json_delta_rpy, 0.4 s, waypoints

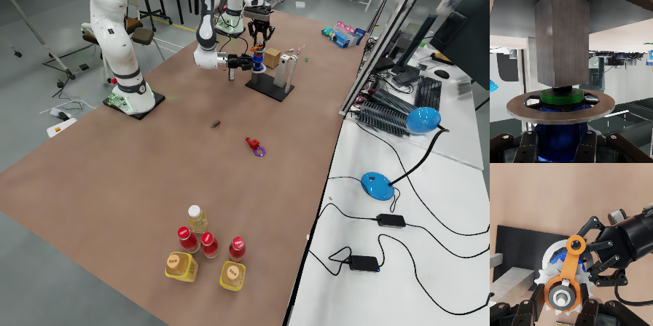R 434 -22 242, 2 1 -100, -100 -5 -2, 45. L 433 -22 141, 88 48 0, -48 88 0, 40. Camera 834 -1081 767, -20 53 -83, 89 44 6

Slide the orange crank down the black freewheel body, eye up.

{"right": {"position": {"x": 0.0, "y": 0.9, "z": -8.1}, "rotation": {"roll": -0.1, "pitch": 1.0, "yaw": 0.8}, "grip": 0.06}, "left": {"position": {"x": 1.1, "y": 0.1, "z": 0.1}, "rotation": {"roll": 0.0, "pitch": -0.1, "yaw": 0.3}, "grip": 0.00}}
